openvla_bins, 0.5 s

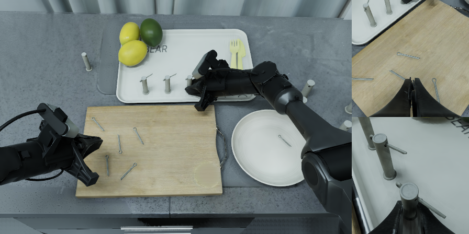R 41 -78 838, -71 1 71, 43 -78 45, 13. L -159 52 630, 54 -11 84, 70 61 -37, 0. Camera 705, -1 -51 -86

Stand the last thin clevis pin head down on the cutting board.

127 128 127 128 128 129 82 128 128 128 128 128 128 0
